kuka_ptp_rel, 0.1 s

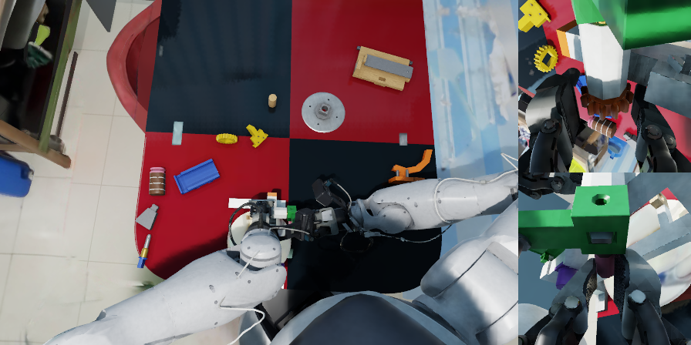R joints 82 12 -137 -117 -14 -27 -20, 240 -130 124, 49 86 -17, 51 -44 -74, 14. L joints -24 -88 33 -113 38 -1 -47, 322 -89 153, 38 -32 -87, -65 57 -50, 42. Camera 253 -33 994, 17 -14 -97, -64 -77 0

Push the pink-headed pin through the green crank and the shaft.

R: PTP_REL {A1 0.07, A2 -0.22, A3 0.09, A4 -0.14, A5 0.26, A6 -0.01, A7 0.10}
R: GRIP(0.0)
L: GRIP(0.6)
